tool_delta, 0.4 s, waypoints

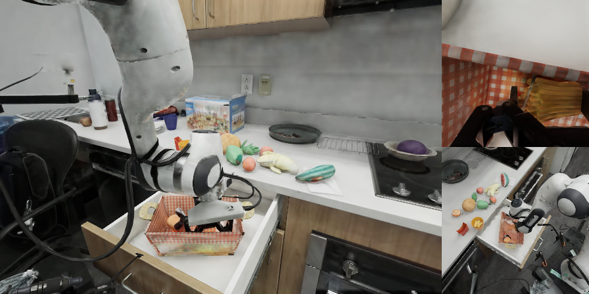R -39 501 495, 1 100 -4, -98 0 -20, 67. Camera 556, 0 36 93, 100 1 0

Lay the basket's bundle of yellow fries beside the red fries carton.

R500500444500499507459
